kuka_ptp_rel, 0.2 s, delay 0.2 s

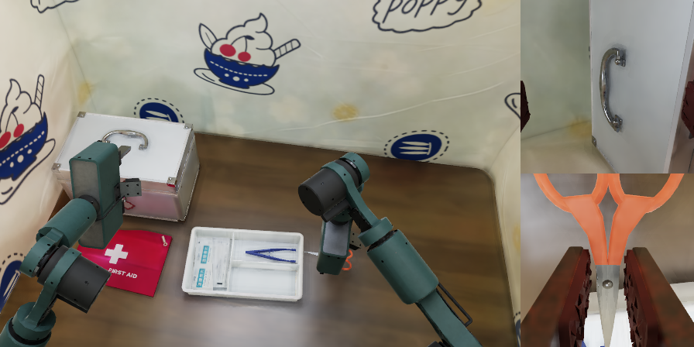R joints 148 -111 58 53 20 -110 -39, 478 -161 74, -1 3 -100, -99 16 2, 12. L joints 56 102 -54 -100 19 82 62, 551 216 241, 86 -10 -50, -49 5 -87, 60. Camera 63 -44 924, 58 2 -82, 4 -100 0

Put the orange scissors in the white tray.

R: PTP_REL {A1 1.06, A2 -2.73, A3 -5.07, A4 -2.32, A5 3.31, A6 2.01, A7 2.97}
R: GRIP(0.0)
L: GRIP(59.7)
